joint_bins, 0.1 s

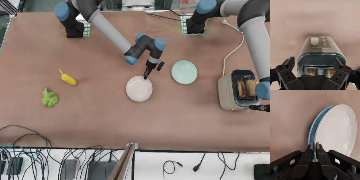R joints -127 -40 72 -126 -124 -7, 469 88 58, 48 -29 -83, 71 -43 56, 4. L joints -176 -44 44 -78 -88 7, 732 726 227, -20 2 -98, -6 -100 0, 85. Camera 824 43 1046, -25 -4 -97, 1 100 -4

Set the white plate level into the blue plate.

128 128 128 127 128 128 79 128 128 128 128 128 128 255
